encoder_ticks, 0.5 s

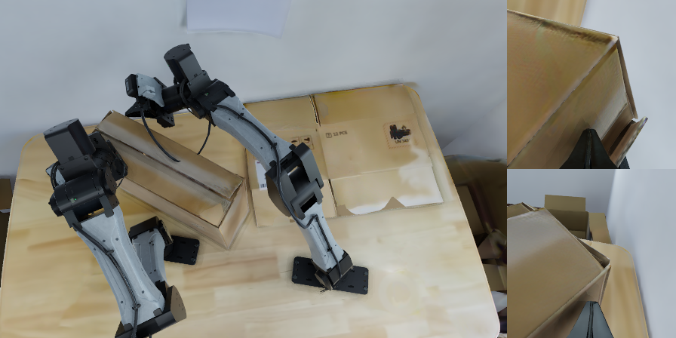R joints 51 128 120 -21 -56 -32, 260 308 272, -33 90 -28, 92 37 12, 0. L joints 35 42 69 -72 3 -97, 156 329 294, 60 36 -71, 52 50 69, 0. Camera -99 -40 970, 36 6 -93, 16 -99 0
2623,3506,3411,1806,1414,1682,0,2441,2524,2832,1223,2080,948,0

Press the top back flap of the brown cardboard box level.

2623,3506,3411,1806,1414,1682,0,2269,2632,2977,1156,1932,988,0
